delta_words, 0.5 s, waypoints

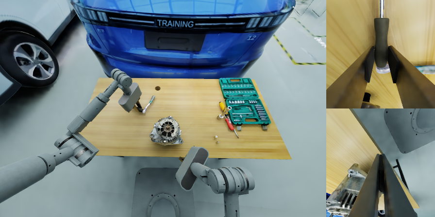R 95 624 23, -11 98 19, -58 9 -81, 0. L -172 681 346, 13 99 -6, 41 1 91, 25. Base. Head 0 63. Camera 710, 0 89 45, 100 0 0

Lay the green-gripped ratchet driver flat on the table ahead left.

R away 1 tipaway 0 L left 3 down 4 away 2 tipaway 0 close 25 B499500500 E500499
